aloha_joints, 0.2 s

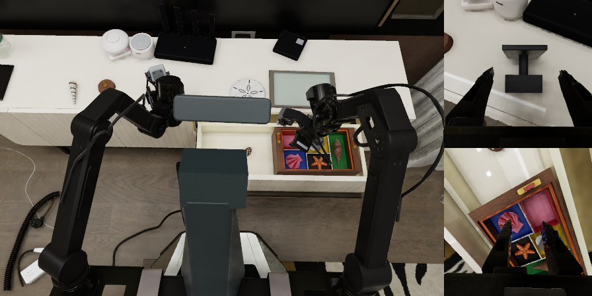R joints 9 108 -67 12 7 -53, 374 -233 165, 12 28 -95, 89 -45 -2, 40. L joints -29 123 -70 -48 45 -13, 523 183 217, 81 29 -51, 34 -94 1, 84. Camera -5 -12 1069, 36 0 -93, 3 -100 1
[-0.501, 2.150, -1.226, -0.844, 0.791, -0.225, 0.83, 0.163, 1.881, -1.163, 0.205, 0.117, -0.920, 0.40]

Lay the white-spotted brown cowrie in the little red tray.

[-0.501, 2.150, -1.226, -0.844, 0.791, -0.225, 0.84, 0.232, 1.841, -1.113, 0.141, 0.044, -0.723, 0.40]
